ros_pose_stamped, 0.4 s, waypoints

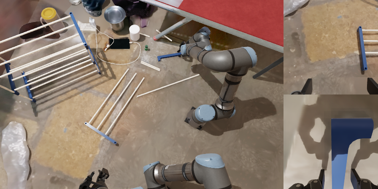R 383 -737 18, 34 30 -89, -67 74 0, 46. L 369 364 418, 47 0 -89, 0 -100 0, 88. Camera 245 115 1383, 16 -25 -96, -85 -53 0
right_pose: {position: {x: 0.3832, y: -0.7367, z: 0.0179}, orientation: {x: -0.348, y: 0.908, z: 0.083, w: 0.219}}
right_gripper: {position: 0.0463}
left_pose: {position: {x: 0.3685, y: 0.3642, z: 0.4176}, orientation: {x: 0.971, y: 0.000, z: 0.240, w: 0.001}}
left_gripper: {position: 0.0875}

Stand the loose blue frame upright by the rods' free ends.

right_pose: {position: {x: 0.3827, y: -0.7366, z: 0.0187}, orientation: {x: -0.348, y: 0.908, z: 0.082, w: 0.219}}
right_gripper: {position: 0.0063}
